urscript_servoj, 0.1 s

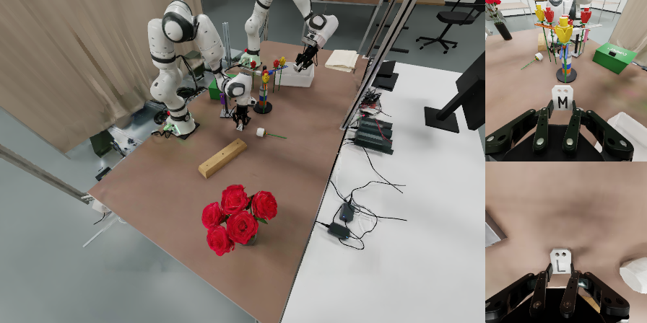R joints 18 15 13 -147 -33 148 -30, 347 -337 15, 1 -28 -96, 100 4 -1, 44. L joints 6 27 -28 -100 -33 110 117, 531 194 225, -37 -61 -70, -87 50 2, 43. Camera 871 -1132 882, -33 50 -80, 86 50 -5
servoj([0.3175, 0.2607, 0.2307, -2.5622, -0.5840, 2.5883, -0.5183]) # right
rq_move(128) # right
servoj([0.1028, 0.4667, -0.4827, -1.7511, -0.5838, 1.9266, 2.0357]) # left
rq_move(129) # left

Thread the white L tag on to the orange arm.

servoj([0.3116, 0.2115, 0.2480, -2.5738, -0.5355, 2.5585, -0.5568]) # right
rq_move(246) # right
servoj([0.2136, 0.5866, -0.5486, -1.7222, -0.8011, 1.7814, 2.1677]) # left
rq_move(246) # left
